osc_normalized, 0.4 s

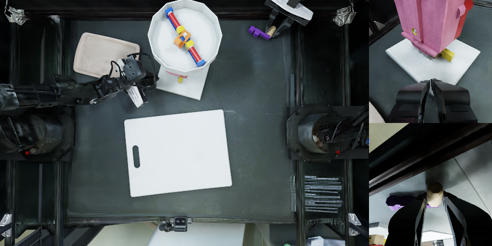R 364 -327 17, -34 17 -92, -51 -86 3, 19. L 190 85 48, 37 -73 -58, -89 -45 1, 0. Camera 15 -8 701, 3 -1 -100, 0 -100 1

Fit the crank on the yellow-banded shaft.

[-0.034, 0.012, 0.044, -0.075, -0.121, -0.007, 1.00, 0.000, 0.000, 0.000, 0.000, 0.000, 0.000, 1.00]
